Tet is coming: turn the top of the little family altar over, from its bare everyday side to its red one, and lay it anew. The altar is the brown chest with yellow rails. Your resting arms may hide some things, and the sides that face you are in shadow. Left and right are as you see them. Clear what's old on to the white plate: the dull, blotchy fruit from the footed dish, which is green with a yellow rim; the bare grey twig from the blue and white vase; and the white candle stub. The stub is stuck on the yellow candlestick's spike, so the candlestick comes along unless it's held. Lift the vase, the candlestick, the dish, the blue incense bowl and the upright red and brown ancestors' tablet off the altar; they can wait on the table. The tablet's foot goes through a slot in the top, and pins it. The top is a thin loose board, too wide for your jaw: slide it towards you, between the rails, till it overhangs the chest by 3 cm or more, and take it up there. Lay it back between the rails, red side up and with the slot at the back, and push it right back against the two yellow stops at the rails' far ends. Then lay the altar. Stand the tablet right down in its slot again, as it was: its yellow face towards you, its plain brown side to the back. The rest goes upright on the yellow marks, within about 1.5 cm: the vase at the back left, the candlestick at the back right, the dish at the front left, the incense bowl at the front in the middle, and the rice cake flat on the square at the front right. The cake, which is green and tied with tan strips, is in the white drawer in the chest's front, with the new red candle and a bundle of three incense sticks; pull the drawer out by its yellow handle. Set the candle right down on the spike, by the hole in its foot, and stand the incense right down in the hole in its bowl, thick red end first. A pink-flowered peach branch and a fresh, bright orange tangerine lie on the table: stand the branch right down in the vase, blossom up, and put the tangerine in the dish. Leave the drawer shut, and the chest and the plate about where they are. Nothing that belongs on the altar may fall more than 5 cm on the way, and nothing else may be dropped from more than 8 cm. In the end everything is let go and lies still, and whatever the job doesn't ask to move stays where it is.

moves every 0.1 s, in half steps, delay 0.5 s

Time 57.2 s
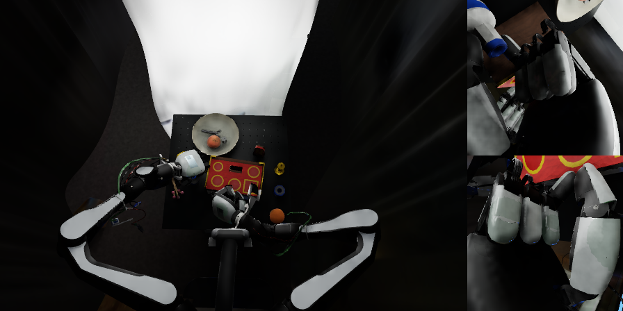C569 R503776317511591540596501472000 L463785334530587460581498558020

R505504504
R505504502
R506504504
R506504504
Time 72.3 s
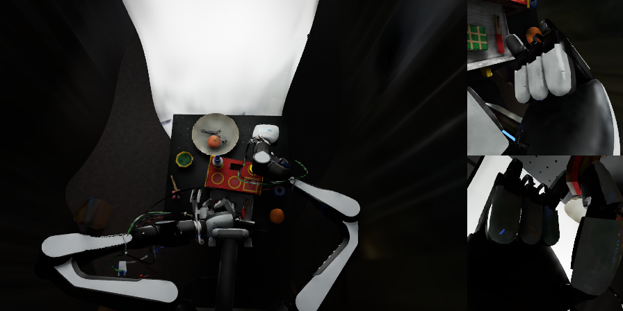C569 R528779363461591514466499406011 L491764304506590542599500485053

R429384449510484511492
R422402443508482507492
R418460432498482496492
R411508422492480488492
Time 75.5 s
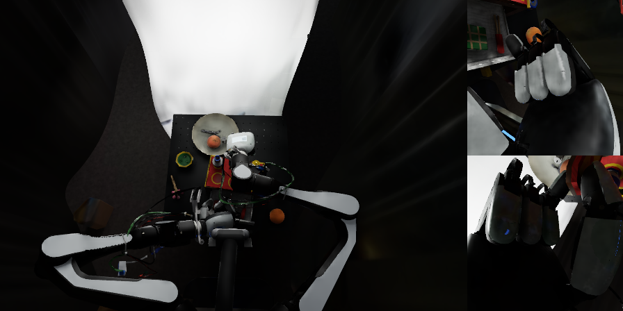C569 R505759344459591506483499401011 L491764304506590542599500485053

R500500500
hold
hold
hold
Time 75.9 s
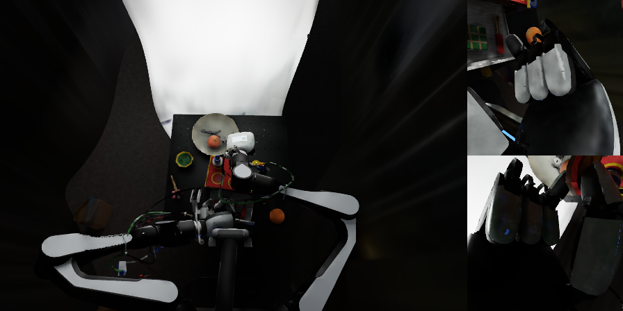C569 R505759345459591506483499401011 L491764304506590542599500485053

hold
R496496497
R495488496
R495490491
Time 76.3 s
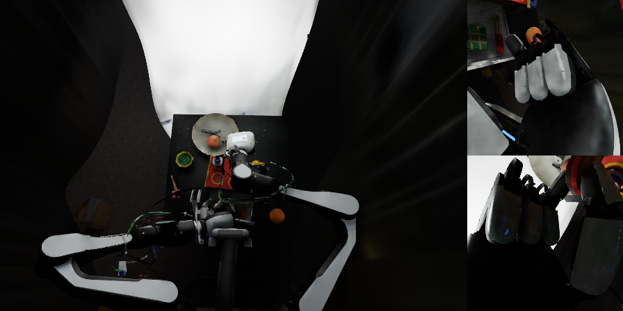C569 R505759345459591506483499401011 L491764304506590542599500485053

R494492492501498502492
R495492496
R497492499
R499492503
R499492503
R499492503
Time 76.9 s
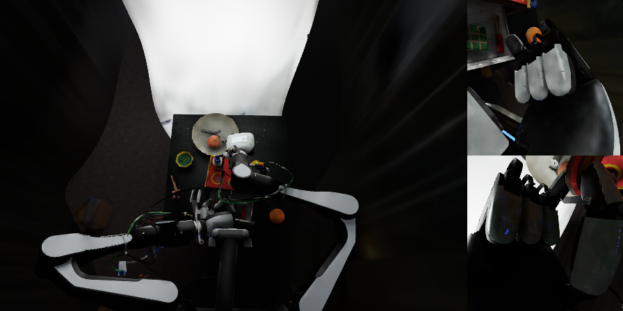C569 R505759344459591504483496402011 L491764304506590542599500485053

R500492504
R501494502
hold
hold
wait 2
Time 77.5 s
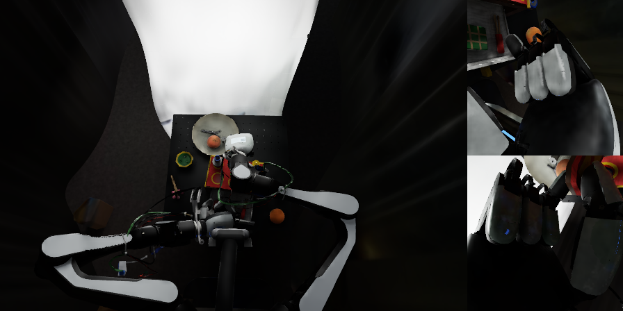C569 R504759343458591504484497401011 L491764304506590542599500485053

R501506502
R501512502499500498492
R501512502
R500516500
R500516500
R500518500
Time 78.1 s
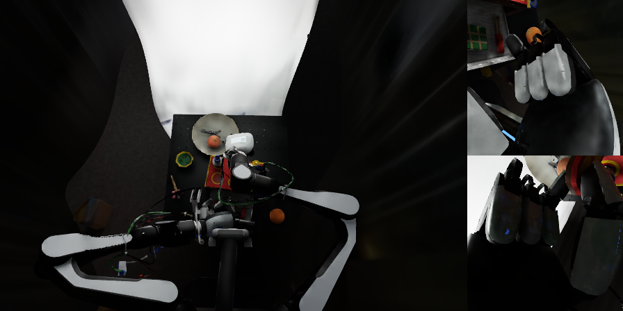C569 R504758343458591504484497401011 L491764304506590542599500485053

R500520500
R500518500
R502516499
R499510498
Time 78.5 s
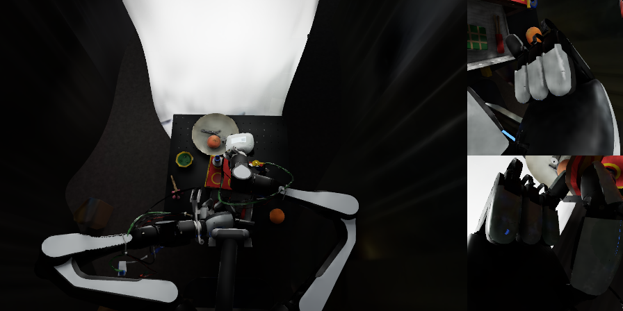C569 R504760343458591505484498401011 L491764304506590542599500485053

R499506498
R499506498
R499506498
R499506498
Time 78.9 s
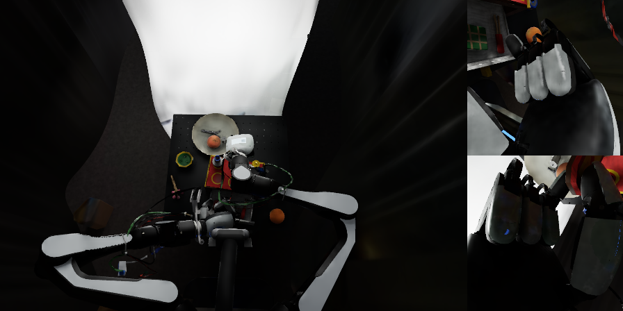C569 R505762344458591505484498401011 L491764304506590542599500485053

R499504498
R500504500
hold
hold
R500500500
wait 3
R500500500500500500523
R500500500500500500523
R498496501501500502515 L499508516494502496500
R496486505504500503511 L500516531490502494500
R488452508505500502508 L508524543484508490496
R481422512505500502506 L523528537473516487500
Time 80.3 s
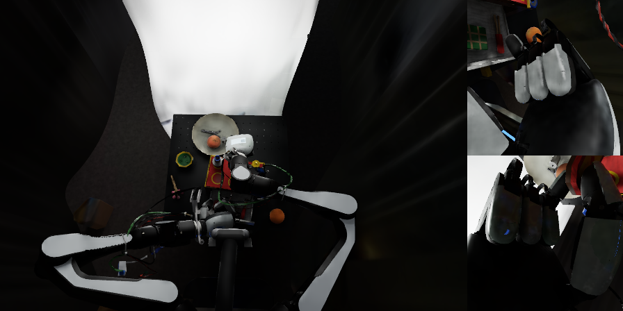C569 R504763344459591505484498401011 L491764304506590542599500485053

R533434490505502504506 L535526534470524490500
R591462463503506505505 L541524533470528495500
R644488447503516505505 L551522530472530503500
R669490452506524508505 L556520526472532512500
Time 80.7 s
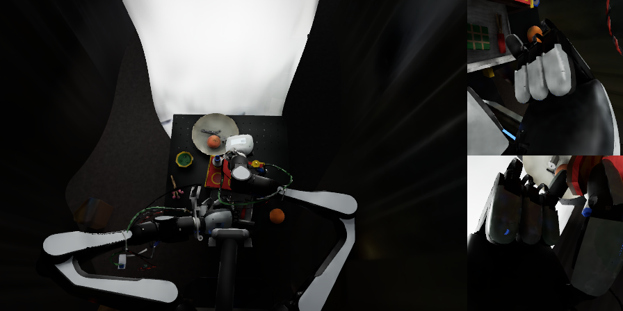C569 R504763344458591504484497401022 L490766305508592538599498484053

R674488454509532509505 L546530510472530523500
R674486454510536511505 L533542494471528531500
R669488452508540512505 L519554484480520522500
R663488451509542513500 L508560480490512512500
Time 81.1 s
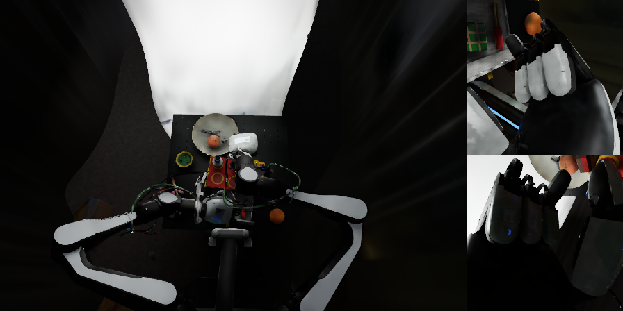C569 R510753339456590505485499401023 L495773309514598510595489471053

R621490465507534510500 L502548486496504505500
R579492478505526506500 L502534495500502500500
R536494491505512504500 L503514501
R513496495 L501506502
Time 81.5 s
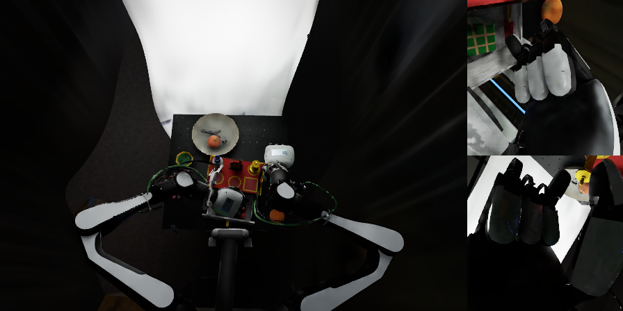C569 R536752331453587516470501405024 L498781310496599488590498457053

R504496498 L501502502500498500460
L501502502500498500460
L502496504502500499462
L505492504502500499463
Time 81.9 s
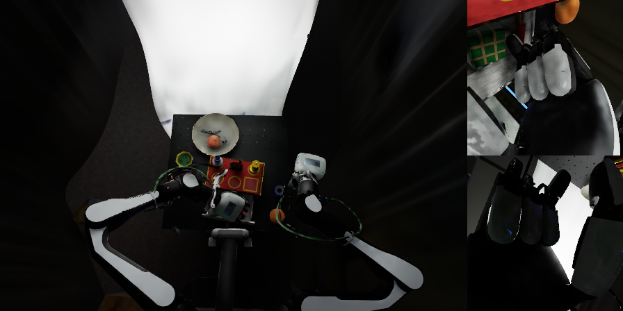C569 R555751325453584528452503412024 L499788308493599486588499453053

L507462505504500495463
L510436506506500495463
L519390515510494488490
L523364522514490484490
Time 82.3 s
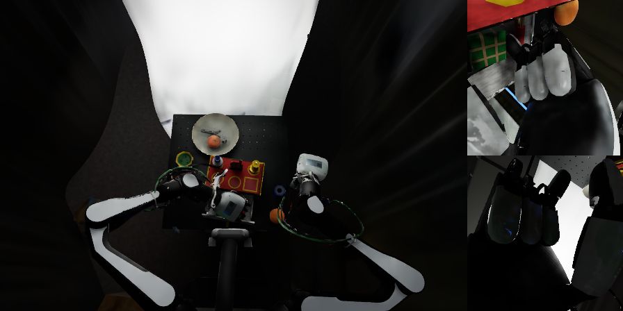C569 R556751325452583529452503412024 L499788308494599486589499453041

L541382546513488486490
L558416565509488491490
L581468584500486500490
L598504587492486506490
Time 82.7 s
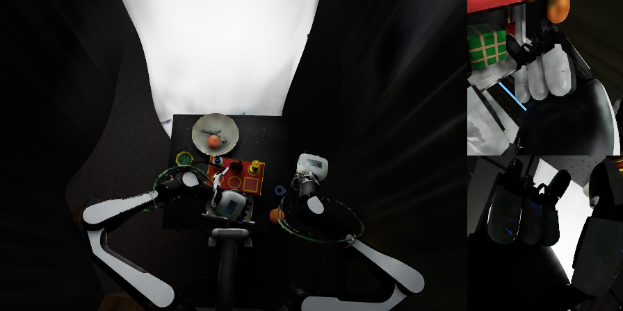C569 R556750325452583529452503412024 L501782309495599488589499454041

L577532559491490509490
L553542525489494510490
L527536500492498506490
L515528499498500501490
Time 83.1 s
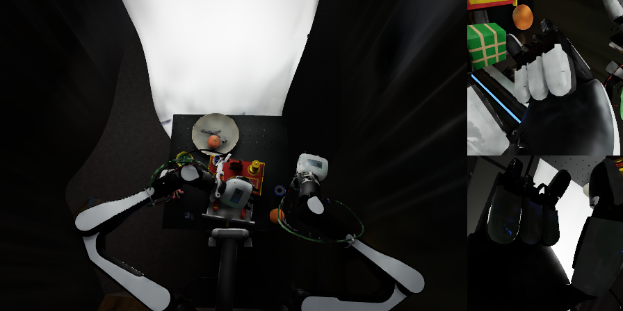C569 R556750325452583529452503412024 L506764315500600492592496460041

L507512501
L501504502
hold
hold
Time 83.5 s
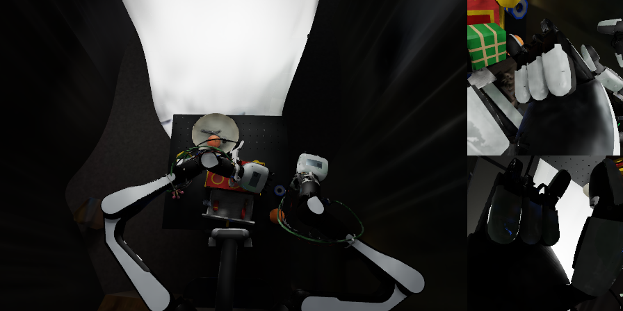C569 R556750325452583529452503412024 L518768327496599485595500470041

hold
hold
L501498502502500499517
L501498502502500499517
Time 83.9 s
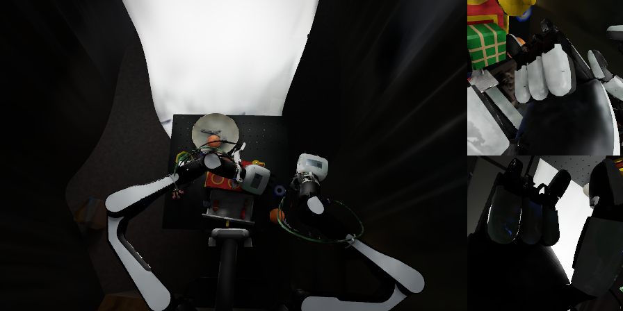C569 R556750325452583529452503412024 L519771327495599485595500469041

L503494501502500499514
L504490503502500499508
R492528497492492484509 L502466508502500499507
R485556492482482469509 L502442513501500497506
R476598488473470451519 L463458485504500494496
R471622488470464441518 L420490453505498493500
R471632488470462441526 L391518436504494494493
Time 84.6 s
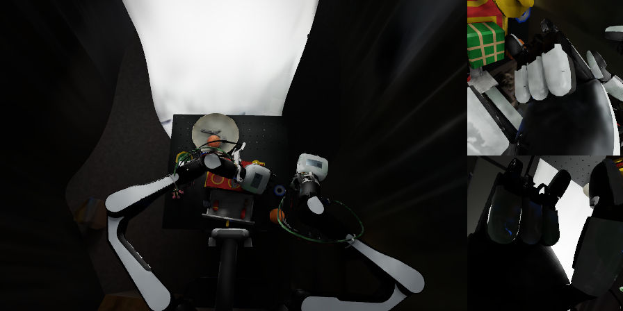C569 R556750325452583529452503412024 L519771328496599485595499470046

R467632488472462445522 L382526441504488494495
R472594494482470460523 L385542446502482499491
R478558496489478474517 L385560446501480506493
R486524498495488489512 L394572451501480511491
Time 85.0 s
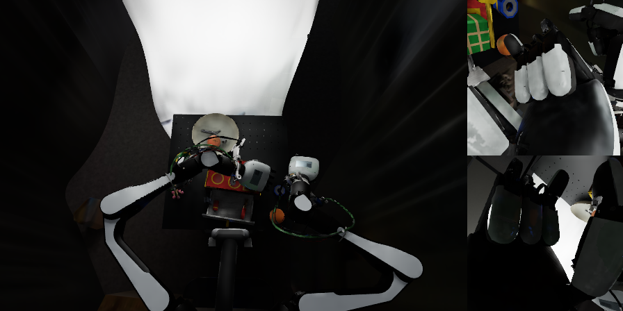C569 R556761324470594517462504407032 L517763327500599487595496469047

R494510501498496496509 L404576452500482513494
R498504501499500498507 L432554472500486513494
R502504499499500498506 L457530486501490511500
R500504500500500500505 L484508499502494504500
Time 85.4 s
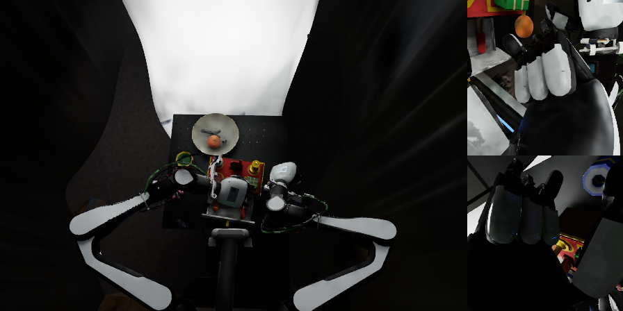C569 R553780323500600500482500402052 L500769315506599491596492474041

L495502498
hold
hold
hold
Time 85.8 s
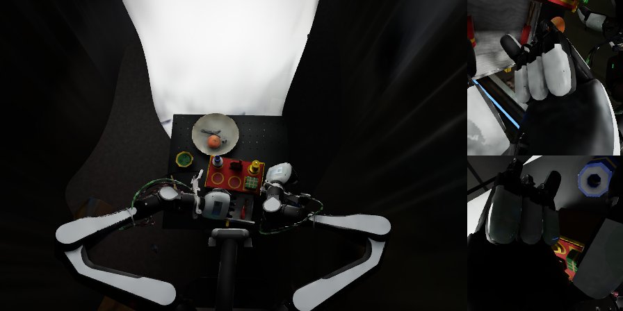C569 R552781323503600499485500401058 L486780309500600493599499483033

hold
L498522487499500503500
L495542478497500504500
L495548480
L502542490496500502500
L505530497
L503526501500500500500
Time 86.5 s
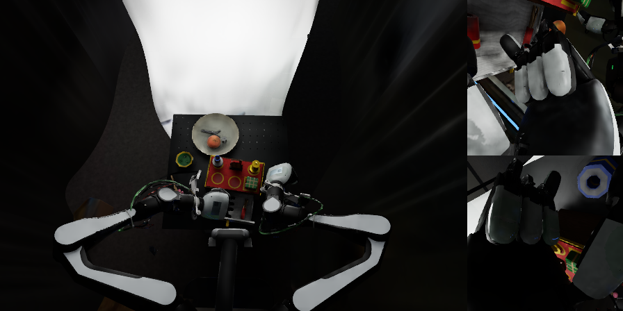C569 R552781323503600499485500401059 L485781309500600494599499485032

L501520497500500500492
L498516496500500500492
L497514495500500500490
L495512496498500501494
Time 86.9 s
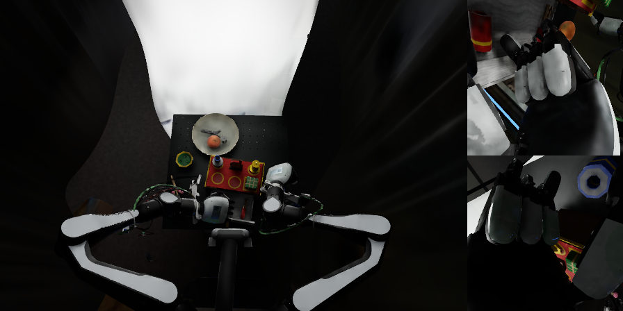C569 R552781323503600499485500401059 L485788307499600493599500486032

L495510496498500501479
L498508496498500501481
L500508496498500501486
L500506496498500501486
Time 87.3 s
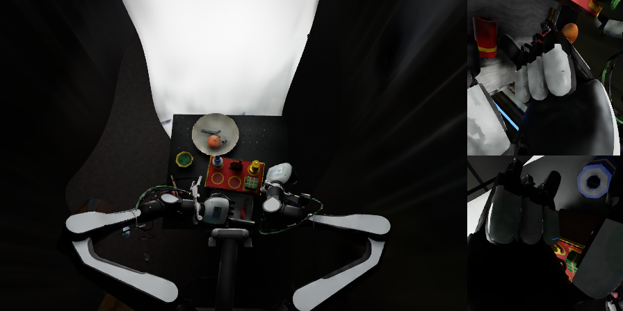C569 R552781323503600499485500401059 L485790307500600494599500486025

L500508496498502501486
L501500497
L504494500500500500490
L503466510503496496490
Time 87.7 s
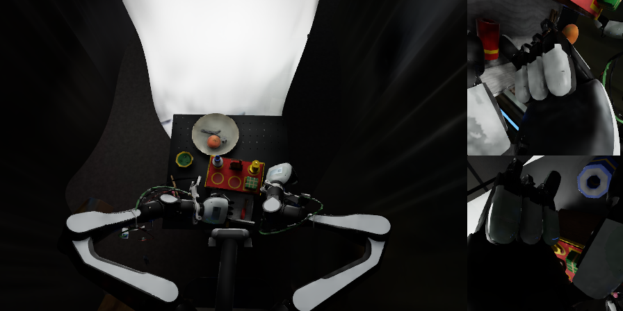C569 R552781323503600499485500401059 L484791307500600495599499486018

L499440521504492494490
L504392529492484479490
L507358537481474467490
L511338539476474458490
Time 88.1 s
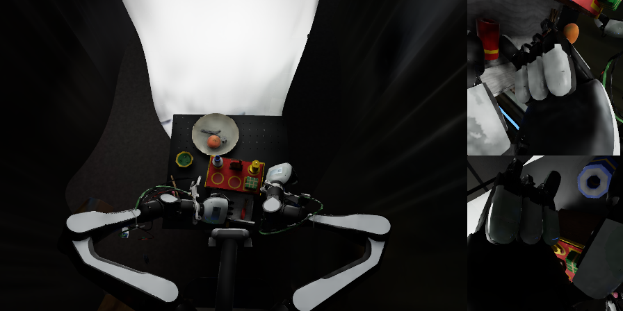C569 R552781323503600499485500401059 L484791307500600494599499486018

L507340537474478457490
L511354535470486459490
L515370539469492462490
L531400547464498469490
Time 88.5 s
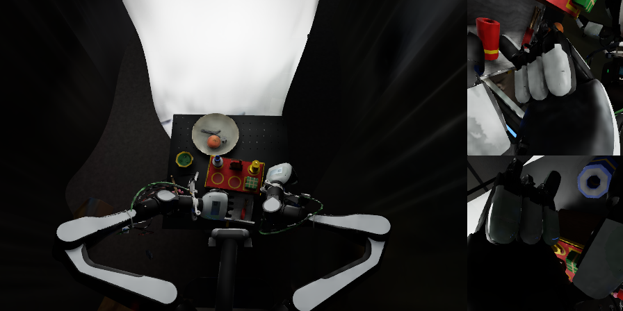C569 R552781323503600499485500401059 L486779308508599485599491494018

L545424549460506475490
L563460558458510488490
L575484563456514493490
L585496567456512498490
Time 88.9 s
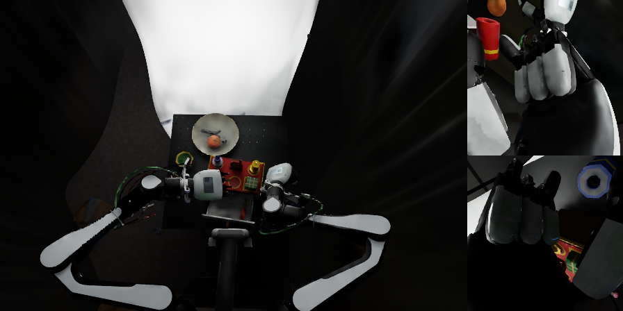C569 R552781323503600499485500401059 L489751312536585462593466513018

L589500565455510500490
L589502560453506501490
L588504558454502503490
L581524553452498507490
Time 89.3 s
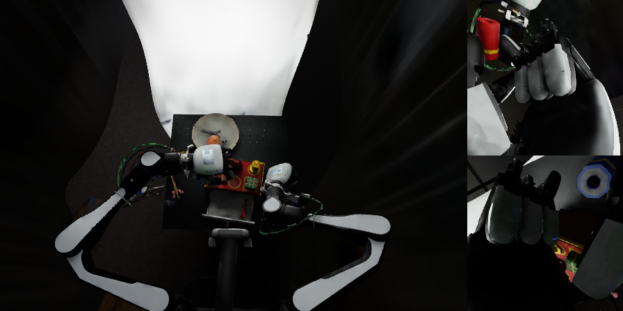C569 R552781323503600499485500401059 L494740319546566441588460524018

L575538547451496509490
L562554534450494512490
L554560522450494512490
L535548507465498506490
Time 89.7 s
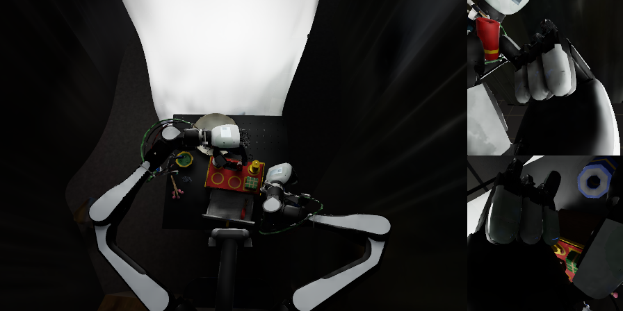C569 R552781323503600499485500401059 L508738332545538419589470535018

L521536498481500503490
L512514494491502500490
L505504497
hold
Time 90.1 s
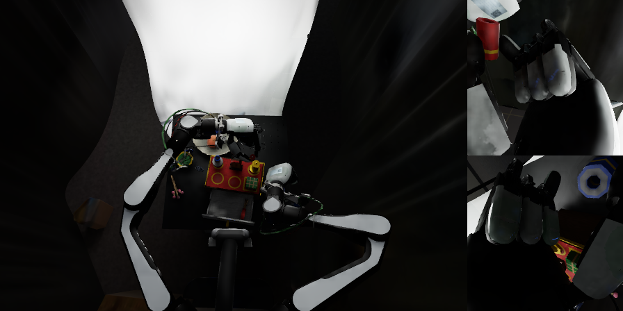C569 R552781323503600499485500401059 L518745341548510413588491547018

L499496503
L499494503
L499494503
hold
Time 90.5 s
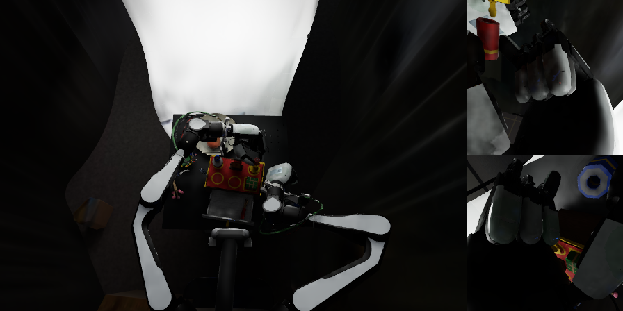C569 R552781323503600499485500401059 L522752340548499412588501548018

hold
hold
hold
hold
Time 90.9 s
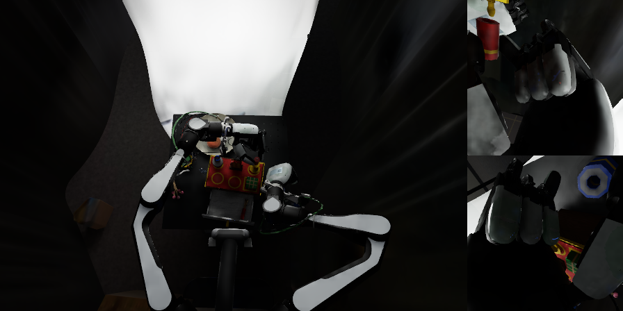C569 R552781323503600499485500401059 L522752341548499412588501548018

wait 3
L499506503
L499510507
L501510506
L504512503
L504518498
L501520497
L501522497
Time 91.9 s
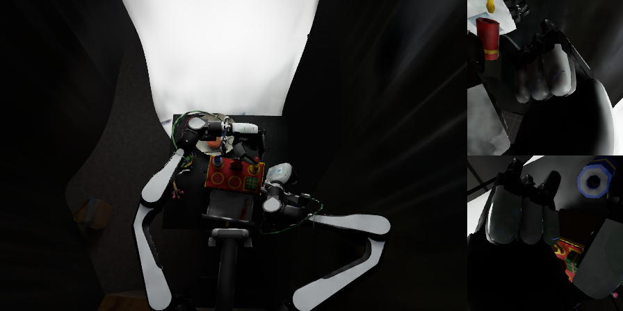C569 R552781323503600499485500401059 L521751341548499412588500548018

L501520497
L499520498
L498520496
L498518496
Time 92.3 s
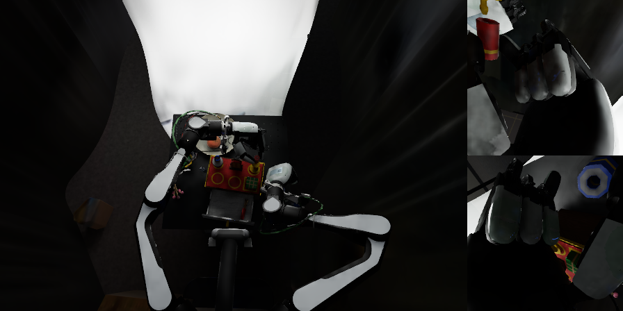C569 R552781323503600499485500401059 L522752342548499413587499548018

L499512498
L499508498
L500506500
L499506498
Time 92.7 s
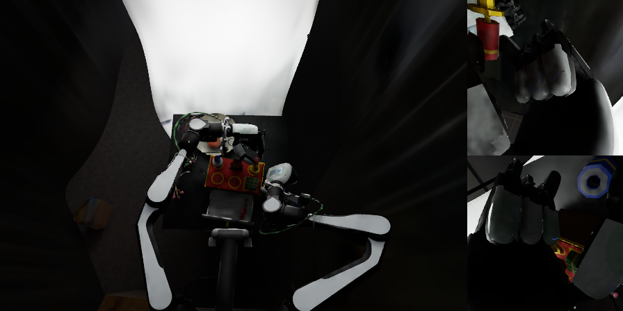C569 R552781323503600499485500401059 L522755342548499412588499548018

L499506498
L499506498
L500506500
hold
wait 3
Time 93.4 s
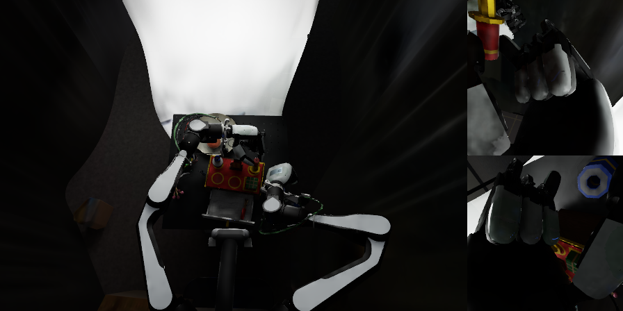C569 R552781323503600499485500401059 L522756342548499412588499548018

hold
R506514495501502511500 L498502501500500500518
R512530492503504523500 L498500501500500500518
R497542495501500529500 L499496498500500500515
R479546499501498529500 L501488497501500497509
R482536505503498519500 L504452498503502496507
R495526503501498506500 L503420501504502495506
R503514501500498500489 L489404496510498493506
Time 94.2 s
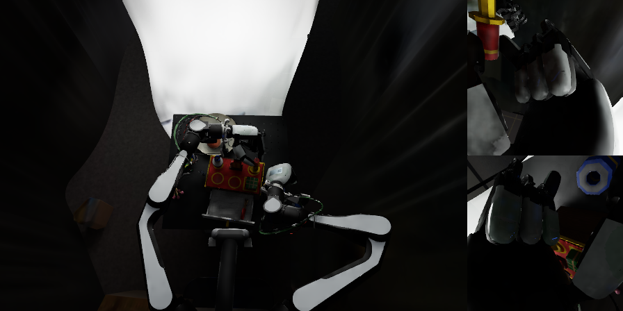C569 R550783324496600501485500401059 L522757341548499412588499548019

R502506499500498500489 L472408489512496494506
R499502498500500500460 L442442496521488496510
R500500500500500500460 L423466508529478499510
R498496501500500500460 L407484516530466502515
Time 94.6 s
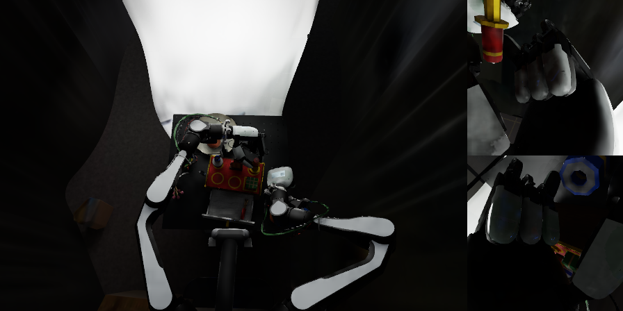C569 R547790324479598503484500401059 L522755341547500412588501547025

R496490505503500501463 L397488514533462503513
R496462505505500504463 L391486515535456507518
R494434505508500507463 L387486517535450511515
R488390506515496512490 L386488518534448514520
